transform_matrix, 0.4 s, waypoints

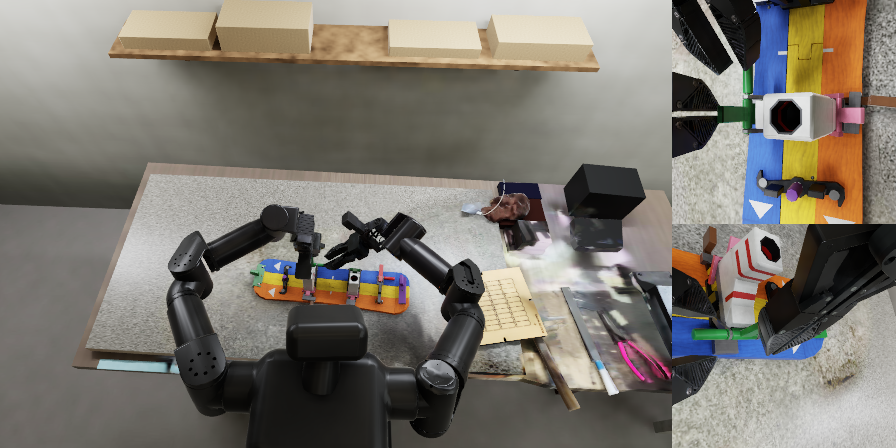R 487 18 74, -15 74 -65, 97 -3 -26, 35. L 499 77 108, 24 -1 -97, 3 100 0, 4. Camera -151 -37 1344, 53 2 -85, 5 -100 0
right matrix: 0.213 0.966 -0.147 0.487 0.668 -0.034 0.743 0.018 0.713 -0.256 -0.653 0.074; gripper: 0.035
left matrix: -0.971 0.034 0.237 0.499 0.033 0.999 -0.007 0.077 -0.237 0.001 -0.971 0.108; gripper: 0.004

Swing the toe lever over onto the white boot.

right matrix: 0.214 0.966 -0.149 0.488 0.670 -0.034 0.742 0.012 0.711 -0.258 -0.654 0.081; gripper: 0.036
left matrix: -0.967 0.033 0.253 0.491 0.032 0.999 -0.009 0.078 -0.253 0.000 -0.967 0.109; gripper: 0.003
